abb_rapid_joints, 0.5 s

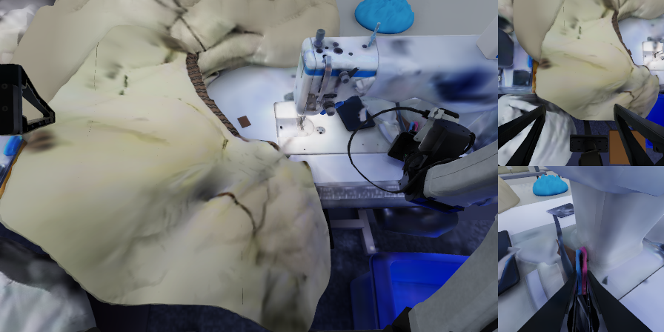R joints -22 120 43 50 3 5, 443 -419 13, 81 -38 -45, -45 -89 -5, 15. L joints 13 77 99 -85 5 10, 272 278 311, 48 1 -88, 2 -100 0, 98. Camera 62 -7 546, 50 -1 -87, -2 -100 0
T_ROB_R: MoveAbsJ [-22.2,119.8,43.1,49.8,3.0,4.6], vmax, fine, tool0;
T_ROB_R: g_MoveTo 14.9;
T_ROB_L: MoveAbsJ [13.3,76.7,99.2,-84.5,5.4,10.5], vmax, fine, tool0;
T_ROB_L: g_MoveTo 98.2;

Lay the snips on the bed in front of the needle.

T_ROB_R: MoveAbsJ [-22.0,118.9,42.2,49.7,2.2,4.7], vmax, fine, tool0;
T_ROB_R: g_MoveTo 8.9;
